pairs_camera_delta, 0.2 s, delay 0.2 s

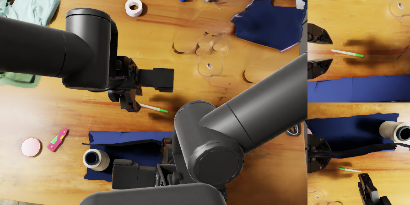R 31 101 694, -12 -12 99, 9 -99 -11, 9. L -47 -7 807, 18 26 95, -8 97 -25, 33. Camera 845, 2 -25 -97

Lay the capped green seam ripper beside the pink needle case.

R: position x=+0 y=+0 z=+0 rotation rx=+0.1 ry=+0.0 rz=+0.0 grip=-9 | L: position x=+27 y=+5 z=+3 rotation rx=-0.2 ry=+0.6 rz=+5.8 grip=-1
